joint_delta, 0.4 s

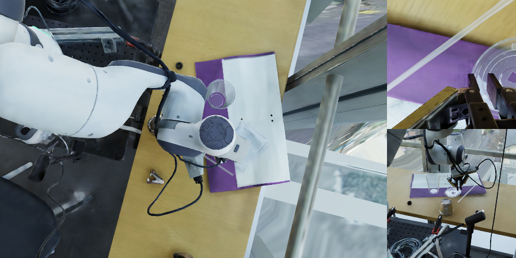R joints -26 41 15 -107 -24 151 -30, 644 -137 38, 9 -7 -99, -56 82 -11, 18. Camera 569 -139 867, -1 4 -100, 97 25 0

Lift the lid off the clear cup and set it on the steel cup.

R519534481536483501509499
